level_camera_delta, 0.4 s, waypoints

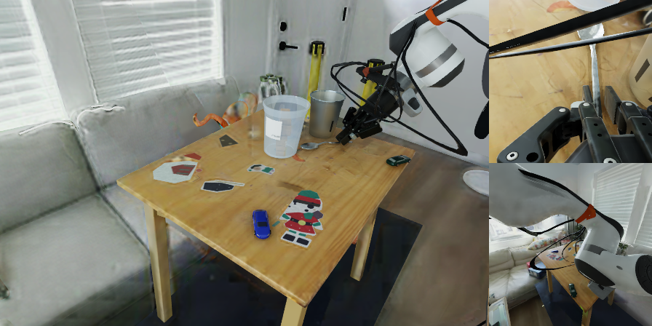R 281 402 797, -72 66 -21, -28 0 96, 20. Camera 420, 0 52 85, 100 0 0

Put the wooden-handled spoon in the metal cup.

R496501499500499499499
